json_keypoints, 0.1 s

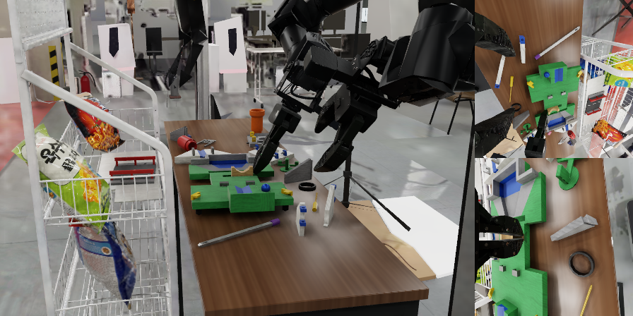R 402 -103 56, 48 0 -88, 11 99 6, 4. L 357 153 162, 31 -56 -77, -28 -82 49, 92. Camera 698 1046 438, -20 -94 -29, -98 21 0
{"right": {"points": [344.6, -103.5, 161.2, 401.1, -114.9, 55.2, 403.6, -91.3, 56.7]}, "left": {"points": [319.9, 220.3, 254.3, 340.9, 106.6, 189.8, 372.4, 198.6, 134.7]}}

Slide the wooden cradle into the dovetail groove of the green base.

{"right": {"points": [348.1, -103.8, 160.8, 404.6, -114.3, 54.8, 407.0, -92.0, 56.3]}, "left": {"points": [320.0, 220.1, 254.4, 341.1, 106.5, 189.9, 372.6, 198.6, 134.9]}}
